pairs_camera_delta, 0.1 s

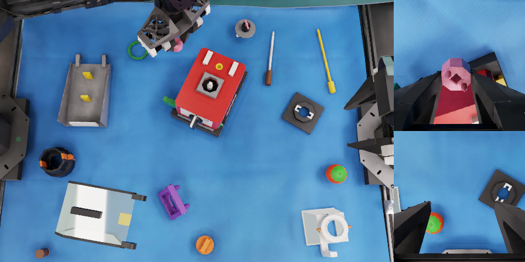R 263 -10 586, -51 19 84, 1 -97 23, 59. L -44 -191 746, -2 24 97, 75 -64 17, 25. Camera 790, 1 -22 -97

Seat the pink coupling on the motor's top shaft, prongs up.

R: position x=+0 y=+0 z=+0 rotation rx=-0.1 ry=+0.0 rz=+0.1 grip=+1 | L: position x=+26 y=+18 z=-19 rotation rx=+0.4 ry=+2.2 rz=+5.2 grip=-25
